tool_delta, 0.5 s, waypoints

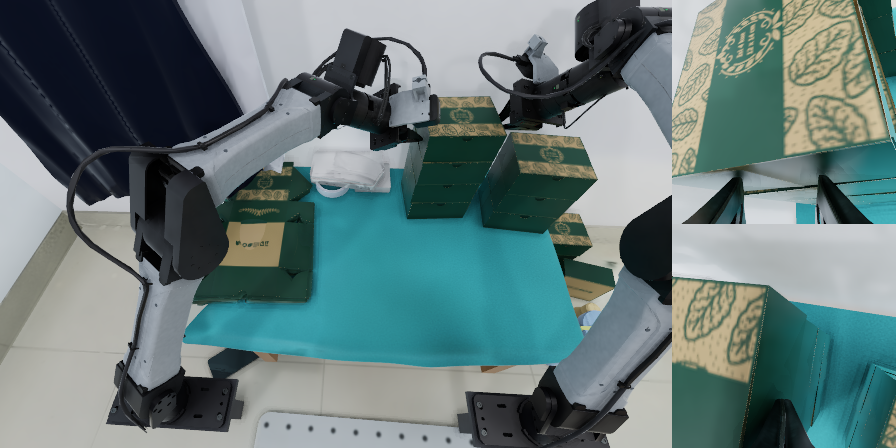R 300 392 483, -37 82 44, 93 33 18, 0. L 142 393 476, 80 52 29, -2 51 -86, 36. Camera 623, -2 83 55, 100 3 0

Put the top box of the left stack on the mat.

R504476469503501500500 L526490487501500499499
